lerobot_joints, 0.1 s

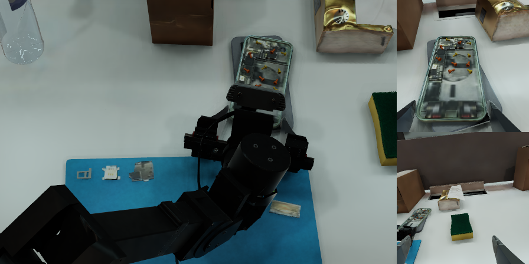R joints 0 4 0 1 2 5, 247 -304 172, 100 -2 -4, -2 -99 -10, 85. L joints -49 140 89 25 -34 -14, 469 -99 18, 89 -20 -41, -22 -98 -1, 73. Camera 3 0 860, 47 -2 -88, -1 -100 2
{"right_j1.pos": 0.4, "right_j2.pos": 3.6, "right_j3.pos": 0.2, "right_j4.pos": 0.6, "right_j5.pos": 2.4, "right_j6.pos": 4.7, "right_grip.pos": 100, "left_j1.pos": -49.3, "left_j2.pos": 140.2, "left_j3.pos": 88.9, "left_j4.pos": 25.3, "left_j5.pos": -33.7, "left_j6.pos": -13.5, "left_grip.pos": 86}

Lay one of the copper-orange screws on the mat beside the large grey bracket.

{"right_j1.pos": 0.4, "right_j2.pos": 3.6, "right_j3.pos": 0.2, "right_j4.pos": 0.6, "right_j5.pos": 2.4, "right_j6.pos": 4.7, "right_grip.pos": 100, "left_j1.pos": -49.6, "left_j2.pos": 136.2, "left_j3.pos": 89.0, "left_j4.pos": 21.7, "left_j5.pos": -34.4, "left_j6.pos": -13.9, "left_grip.pos": 71}
